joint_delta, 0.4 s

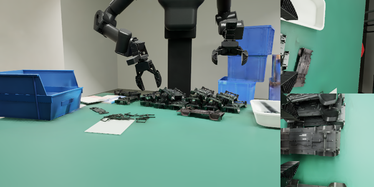R joints 24 -50 26 -120 -113 29 -56, 126 -157 80, -5 29 -96, -35 -90 -25, 88. L joints 57 12 3 -143 8 26 -3, 267 213 218, 80 -16 -58, -18 -98 2, 105. Camera 1393 -61 268, -98 -12 -17, -12 99 -1

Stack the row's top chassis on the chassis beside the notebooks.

R474529524549525512519499
